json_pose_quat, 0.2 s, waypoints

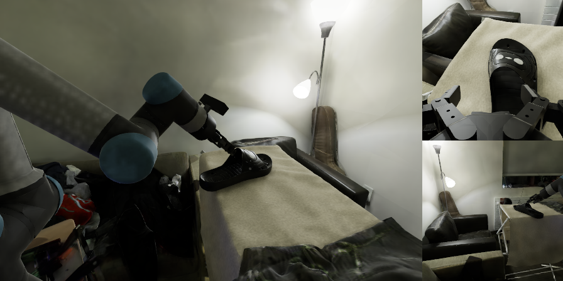R 564 -47 236, 74 5 -67, -12 -97 -21, 85. Camera 161 -436 447, 63 70 -33, 74 -67 -3
{"arm": {"position": [0.564, -0.047, 0.236], "rotation": [0.070, -0.909, 0.098, -0.399], "gripper": 0.085}}

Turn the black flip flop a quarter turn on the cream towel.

{"arm": {"position": [0.568, -0.046, 0.226], "rotation": [0.070, -0.909, 0.096, -0.399], "gripper": 0.045}}
